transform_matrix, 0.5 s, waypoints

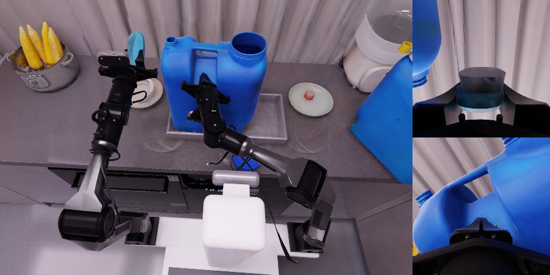R 396 80 318, 98 18 -8, 11 -84 -53, 0. L 412 289 389, 100 -2 2, 2 100 1, 38. Camera -155 43 857, 52 3 -85, 4 -100 -1
right matrix: 0.160 0.113 0.981 0.396 -0.507 -0.843 0.180 0.080 0.847 -0.526 -0.078 0.318; gripper: 0.000
left matrix: 0.022 0.016 1.000 0.412 0.006 1.000 -0.017 0.289 -1.000 0.006 0.022 0.389; gripper: 0.038

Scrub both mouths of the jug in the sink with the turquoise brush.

right matrix: 0.174 0.086 0.981 0.398 -0.488 -0.858 0.161 0.081 0.855 -0.507 -0.108 0.301
left matrix: 0.055 0.236 0.970 0.414 -0.033 0.972 -0.235 0.194 -0.998 -0.019 0.061 0.493; gripper: 0.000
